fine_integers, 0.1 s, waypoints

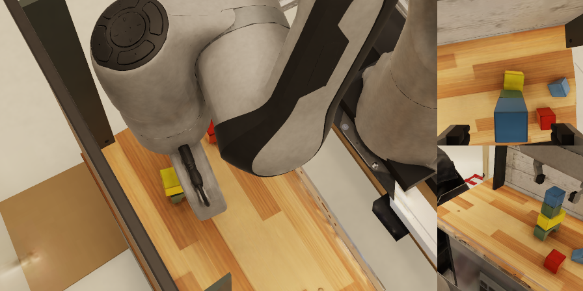R 308 -70 129, -14 3 -99, -15 -99 -1, 70. Camera 432 216 851, -20 -35 -91, -87 50 0
30750,-7023,12876,-31055,2294,2156,6970

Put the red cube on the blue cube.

27279,-8300,17490,-31102,2180,2896,7761
